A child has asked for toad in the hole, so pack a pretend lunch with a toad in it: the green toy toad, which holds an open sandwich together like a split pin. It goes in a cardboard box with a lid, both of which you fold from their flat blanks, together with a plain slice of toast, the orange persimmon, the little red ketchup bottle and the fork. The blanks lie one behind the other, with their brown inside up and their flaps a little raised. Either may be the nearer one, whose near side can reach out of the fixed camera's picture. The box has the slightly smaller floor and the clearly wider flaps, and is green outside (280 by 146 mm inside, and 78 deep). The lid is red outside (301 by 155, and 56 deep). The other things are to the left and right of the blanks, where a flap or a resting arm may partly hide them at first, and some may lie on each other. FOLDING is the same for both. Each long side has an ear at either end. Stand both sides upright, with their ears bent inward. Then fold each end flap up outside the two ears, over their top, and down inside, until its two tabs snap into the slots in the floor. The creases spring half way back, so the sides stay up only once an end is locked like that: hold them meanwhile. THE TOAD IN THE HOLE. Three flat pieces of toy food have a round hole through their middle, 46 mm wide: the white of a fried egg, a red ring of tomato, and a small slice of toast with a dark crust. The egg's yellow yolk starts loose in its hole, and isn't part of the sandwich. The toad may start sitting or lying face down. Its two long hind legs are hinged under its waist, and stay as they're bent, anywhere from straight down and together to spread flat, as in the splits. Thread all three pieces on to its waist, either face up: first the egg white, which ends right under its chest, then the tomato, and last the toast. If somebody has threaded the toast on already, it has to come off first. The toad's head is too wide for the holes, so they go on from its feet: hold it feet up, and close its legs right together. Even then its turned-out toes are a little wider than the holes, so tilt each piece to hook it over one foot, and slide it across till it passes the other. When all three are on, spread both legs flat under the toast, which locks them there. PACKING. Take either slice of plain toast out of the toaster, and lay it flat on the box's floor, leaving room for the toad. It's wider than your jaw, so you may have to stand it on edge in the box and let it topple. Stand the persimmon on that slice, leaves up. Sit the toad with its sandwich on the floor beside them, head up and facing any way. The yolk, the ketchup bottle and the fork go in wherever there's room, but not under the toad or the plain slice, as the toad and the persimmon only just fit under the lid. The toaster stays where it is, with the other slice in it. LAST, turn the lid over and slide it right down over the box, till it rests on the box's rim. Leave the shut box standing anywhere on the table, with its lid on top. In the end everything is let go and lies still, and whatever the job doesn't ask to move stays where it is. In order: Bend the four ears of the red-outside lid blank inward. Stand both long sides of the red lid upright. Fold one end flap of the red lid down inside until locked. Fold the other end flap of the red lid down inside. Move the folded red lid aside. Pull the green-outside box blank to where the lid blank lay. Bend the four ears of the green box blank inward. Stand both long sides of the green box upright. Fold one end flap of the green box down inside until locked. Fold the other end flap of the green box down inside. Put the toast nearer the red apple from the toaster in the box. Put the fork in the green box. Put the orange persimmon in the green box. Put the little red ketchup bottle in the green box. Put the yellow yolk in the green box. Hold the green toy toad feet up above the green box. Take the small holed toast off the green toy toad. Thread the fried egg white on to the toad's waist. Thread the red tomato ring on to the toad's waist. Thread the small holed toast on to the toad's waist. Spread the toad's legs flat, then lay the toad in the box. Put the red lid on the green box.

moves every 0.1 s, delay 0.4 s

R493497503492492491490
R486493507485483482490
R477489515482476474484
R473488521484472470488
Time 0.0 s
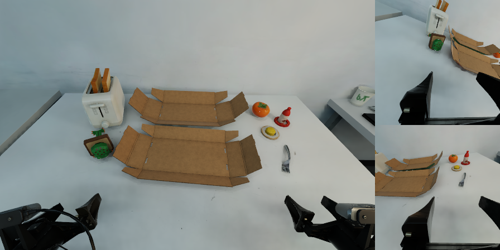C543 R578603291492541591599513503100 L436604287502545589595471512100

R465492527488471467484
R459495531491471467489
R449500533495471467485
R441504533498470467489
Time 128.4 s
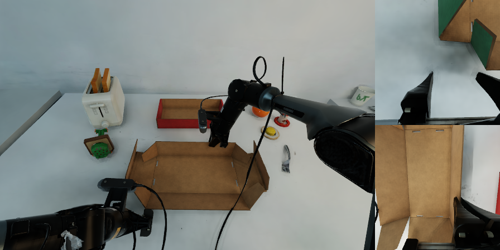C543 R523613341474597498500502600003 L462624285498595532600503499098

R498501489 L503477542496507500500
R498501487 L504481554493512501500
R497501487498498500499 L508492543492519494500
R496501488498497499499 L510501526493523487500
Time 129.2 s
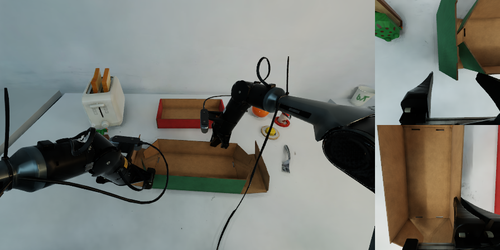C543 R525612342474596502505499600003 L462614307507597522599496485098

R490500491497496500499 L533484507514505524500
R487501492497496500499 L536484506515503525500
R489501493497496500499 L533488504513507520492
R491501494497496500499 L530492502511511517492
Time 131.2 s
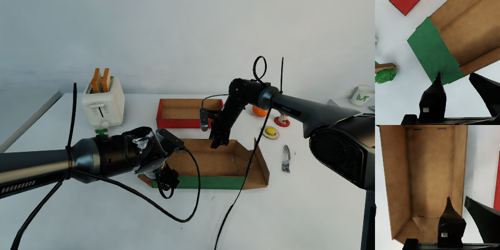C543 R525613344475597498500502600034 L481610310496594533582522448066

R494461498510501507500 L504506497499505501500
R495447490509515507500 L504506497499505501500
R495442482506530506500 L504506497499505501500
R509460479502542507513 L504506497499505501500
R523480481501546508513 L504506497499505501500
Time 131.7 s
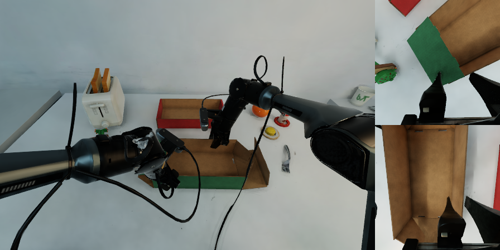C543 R525610343473596500501500600035 L481610310496594533582522448066

R534494485501547508520 L503505497499504501500
R540498489502548508514 L501505497
R541497490502548508520 L501505497
R542496490503548509514 L501505497
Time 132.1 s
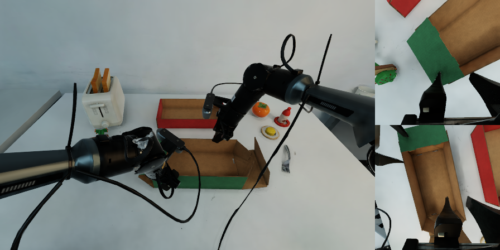C543 R528596335470594515542499591050 L482610310497594534581523445066

R542496489503548509520 L500505498
R542496489503548509514 L500505498
R542496489503547508520 L500505497
R542496489503547508514 L500505497
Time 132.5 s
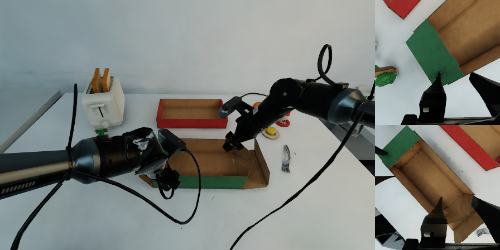C543 R540596331474593527578503563072 L482610310497594534580523445066

R529496494503532506508 L500505498
R516495500503518504500 L500505498
R505495503504506501500 L500505498
R502495504504502500500 L500505497
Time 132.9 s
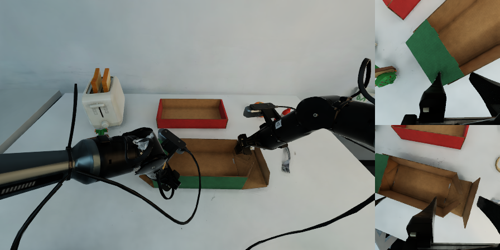C543 R554596326485591538598509515098 L482610310497594534580523444066

R501496504503501500500 L500505497
R500496503503500500500 L500505498
R500496503503500500500 L500505498
R500496503503500500500 L500504498
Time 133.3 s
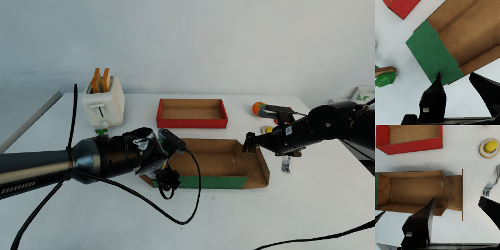C543 R558596325489591540599512500099 L482610310497594534580523444066

R500496503503500501500 L500505498
R500496503503500501500 L500504498
R500496503503501501500 L500505498
R500496503503501500500 L500505498
R500496503503501500500 L500505498
R499496503503500501500 L500504498
R499496503503500500500 L500504498
R499496503503500500500 L499504498
R499496503503500501500 L499504498
R502506505498500505500 L501504499
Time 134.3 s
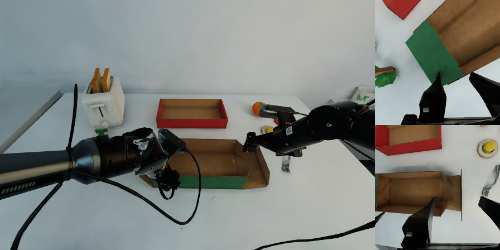C543 R558596325490591540599512500099 L483610310497594534580523444066

R505517506493500509500 L503504500
R504539506488498514500 L502504500
R501555505486496516500 L502503500
R498557503488495518500 L501503500
R496551503492496519500 L501502500
R487528504497498514500 L501502500
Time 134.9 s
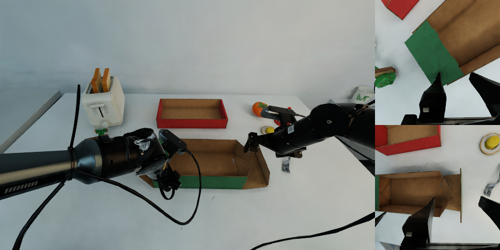C543 R560604326480593531598521498099 L483610310497594534580523444066

R480510504500500508500 L501503500
R480494504501501497500 L501503500
R481487503501501489500 L501503500
R481485503501501485500 L501502500
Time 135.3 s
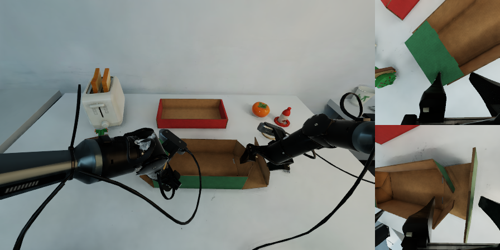C543 R558619326463591519592538499099 L483610310497594534580523444066

R478484503502501485500 L501503500
R475482502502501491500 L501503500
R474480501501501497500 L501502500
R473478501501500507500 L501502500
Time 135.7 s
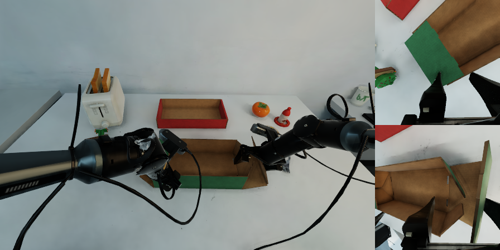C543 R552617327472594519596528499100 L483610310497594534580523444066

R469476500501500516500 L501503500
R469475500502500525500 L501503500
R470475500502500531500 L501503500
R482479500502500534500 L501503500
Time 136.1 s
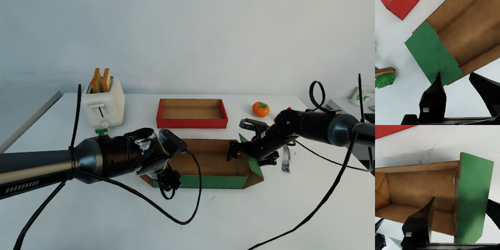C543 R547613327478596519597523498100 L483610310497594534579523444066

R491482500502499535500 L501502500
R495486499502499525500 L501503499
R494490499502498514500 L501503499
R494494498501499506500 L500503499
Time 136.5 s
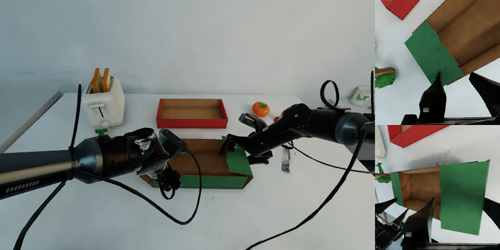C543 R540607328451585520586550497100 L483610310497594534579523444065

R494497497500499503500 L500503499
R494498496 L500503499
R495498496 L500503499
R495498496 L500503499
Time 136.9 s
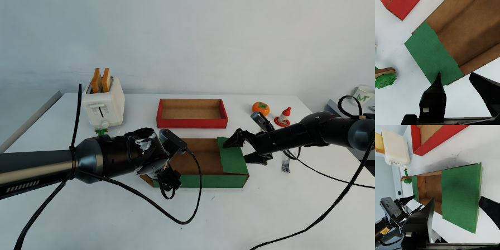C543 R540604329436573523575566498100 L483610310497594534579523444065

R495498496 L500502499
R495498496 L500502499
R495498496 L500503499
R495498496 L500503499
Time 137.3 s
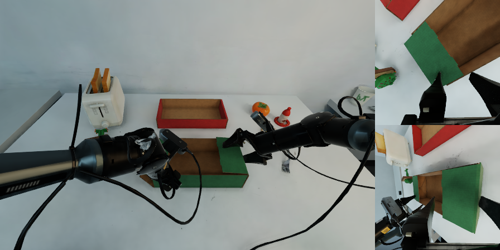C543 R540604329435573523574567498100 L483610310497594534579523444065

R496498496 L500502499
R496498496 L500502499
R496498496 L500502499
R496498497 L500503499
R496498497 L500503499
R500501497499498505482 L501501499
R504503498499498510482 L502499499
R506504498499497513471 L502498499
R506505497499497515480 L502497499
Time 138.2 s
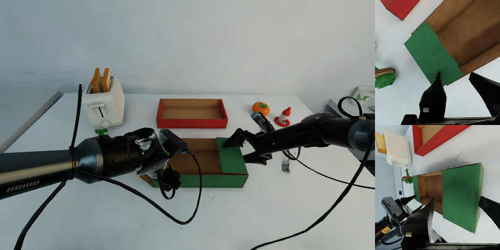C543 R540604329435573523574567498100 L483610310497594534579523444065

R507505497499497515472 L503495498
R507506497499496515481 L502494498
R503506497498496499488 L501495498
R499506497498496483500 L500495498
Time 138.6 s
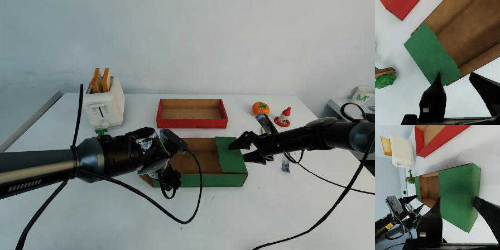C543 R543606329428566523567574498065 L484610310497594534579523443065

R498506498498497471500 L499495499
R498506500498497465500 L498496499
R501507501499499464500 L498496499
R504509502500500463500 L498496499
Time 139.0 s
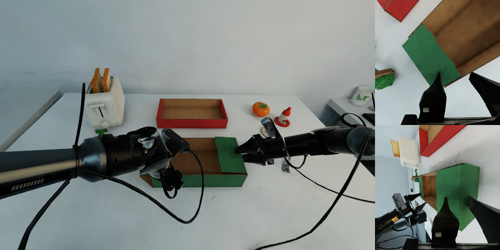C543 R544608328428566519567574499045 L485610310497594533579523443065

R505510503502501463495 L498496499
R507510504502501463495 L498496499
R508515505503501469494 L498496499
R509522505502501475500 L498496499
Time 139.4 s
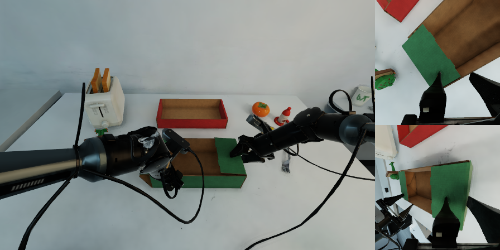C543 R543610327457589515590543500044 L485610310497594533579522443065

R509527505501501479495 L499497500
R509529505501501480500 L499497500
R510520506502500486486 L499497500
R512511507502500492487 L499497501
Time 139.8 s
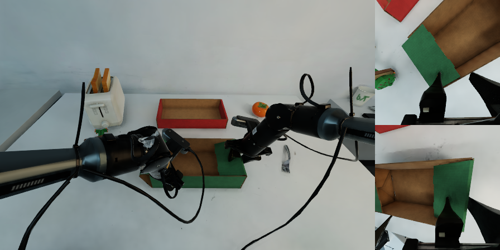C543 R543614327484598515599516501038 L485609310497594533579522443065

R512505507503500496481 L499498501
R512504506502500498487 L499498501
R510503506502500498483 L499498501
R508503506502500499487 L498498501
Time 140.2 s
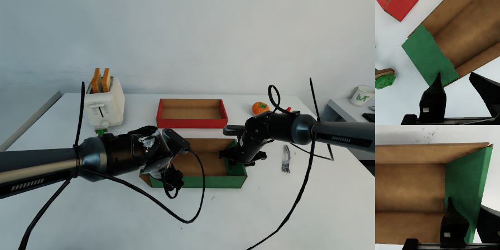C543 R545621326500599514600500501021 L485609310497594533579522443065

R506502506503500499494 L498498501
R506502506503500499493 L498498501
R506502506502500499493 L498498501
R506497506 L498498501
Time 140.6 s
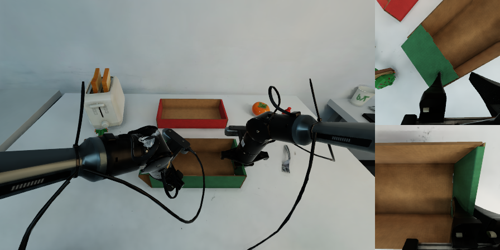C543 R546621326501599514600499501008 L485609310497594533579522443065

R506491506 L499498501
R506492506 L499498501
R505492507503500499493 L499498501
R504493508503499499493 L499498501
R504493508503499499493
R504493508503499500493
R504493508504499500493
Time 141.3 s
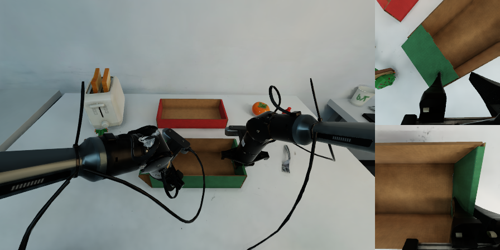C543 R546621326501599514600499501008 L485609310497594533579522443065

R504493508504499500493
R504494508504500500493
R503494508504500500493
R503494507503500500493
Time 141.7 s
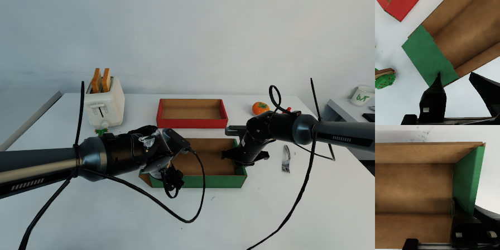C543 R546621326501599514600498501008 L485609310497594533579522443065

R504494507503500500493
R504494508503500500493
R503494508504500500493
R503494508504500500493
R503494508504500500493
R503495507503500500493 L499498498496492495516
R502495506503500500493 L498496496492484492516
R502496505503500500493 L497494494488478489526
R502497505504500500493 L497493493487476488518
R502497505504500500493 L489491498487482483509
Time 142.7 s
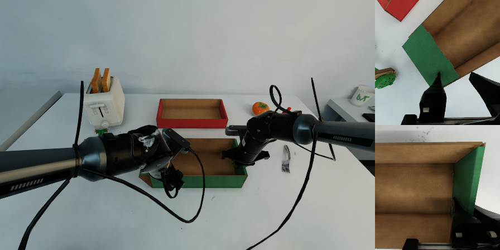C543 R546621326501599514600498501008 L485609310497595532580522444073

R502497505503500500493 L481490504489488479500
R502497506503500499493 L475488508491493476500
R501497506503500499493 L474489508492496475500
R501497506503500500493 L478496515495491479500
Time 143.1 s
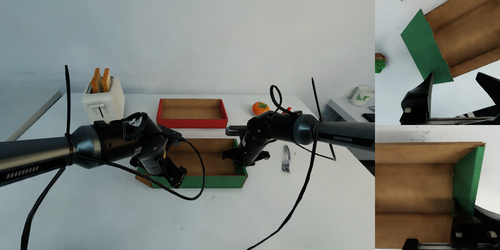C543 R547621326502599513600498501008 L481606309506598517594500467098

R502497506503500500493 L480503520497486484500
R502497506503500499493 L481508523498481487500
R502497506503500499493 L481511526499479489500
R502497506503500500493 L487510519499486493500
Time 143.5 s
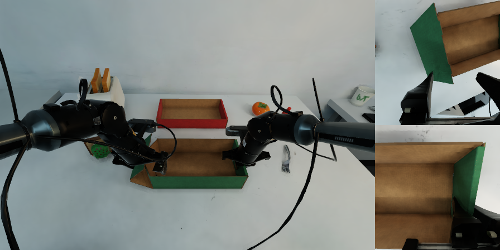C543 R547621325502599513600498501008 L472602313529595511594474478098

R502497507503500500493 L494508511500493496500
R502497506503500499493 L499506504
R502497506503500499493 L500505502
R502497506503500500493 L500506502
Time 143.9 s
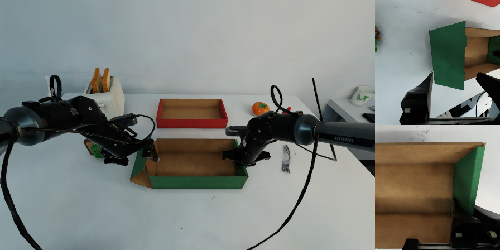C543 R547621325502599513600498501008 L466603319537592516593463497098

R502497507503500500493 L500506502
R502497506503500499493 L500505501
R502497506503500499493 L500505501
R502497506503500500493 L500506501
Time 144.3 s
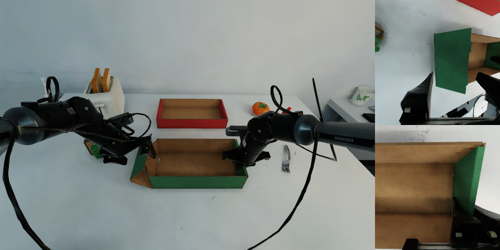C543 R547621325502599513600498501008 L466604320538591517592462498098

R502497507503500500493 L500505501
R502497506503500499493 L500505502
R501497506503500499493 L500505502
R502497506503500500493 L500505502
R502497507503500500493 L500505502
R502497507503500499493 L502518505500497502500
R502497506503500499493 L503531509500494504500
R502497506503500500493 L507535507500494505500
R502497507503500500493 L510533504500496505500
R502497506503500499493 L519517502500499508500
R501497506503500499493 L526504501500500510500
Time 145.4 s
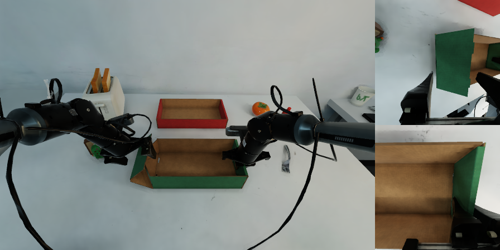C543 R547621325502599513600498501008 L466608321536591518593463501098

R501497506503500500493 L527492501501500507500
R502497507503500500493 L525486503501500503500
R502497507503500500493 L525483501501500493500
R501497507503500500493 L528480500500501486500
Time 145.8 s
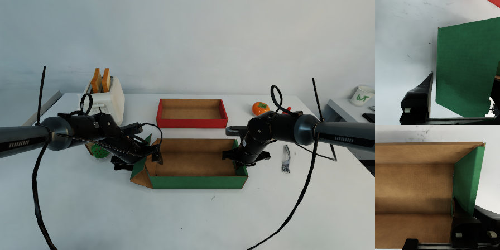C543 R547621325502599513600498501008 L472615322529594518595470504098

R500497507504500500493 L529479500501501476500
R500497507504500500493 L529476501502500470500
R500497507504500500493 L518477501502500466500
R500496507504500500493 L509480501503500465500
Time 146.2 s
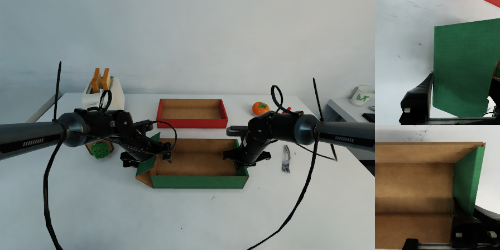C543 R547621325502599513600498501008 L480612322533593518594466504099

R499496507504499500493 L502487500503501471482
R499496507504499500493 L499492498502502478482
R499496507504499500493 L497497497501503483472
R499496507504498500493 L496499497501503484480
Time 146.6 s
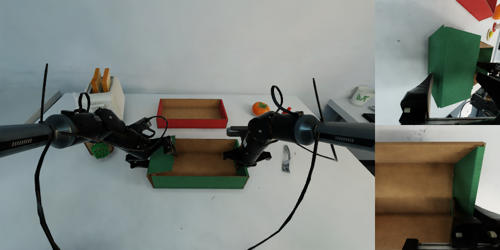C543 R548621325502599513600498500008 L483607324559578521579439506099

R499496507504498500493 L495501496501503485472
R499496507504498500493 L495501496500502485481
R499496507504498500493 L499501496499503500489
R499496507504498500493 L504501496498504515500
